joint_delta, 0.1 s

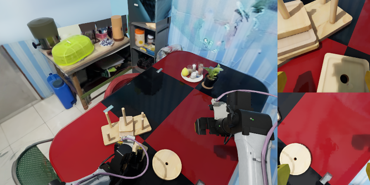R joints -13 77 97 -83 -7 -11, 273 -275 299, 46 2 -89, -1 -100 -2, 94. L joints -35 73 19 18 -16 -12, 290 79 71, 79 -23 -56, -27 -96 1, 94. Camera -49 4 852, 69 4 -72, 2 -100 -3

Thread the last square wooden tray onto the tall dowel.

L489504451586555544501
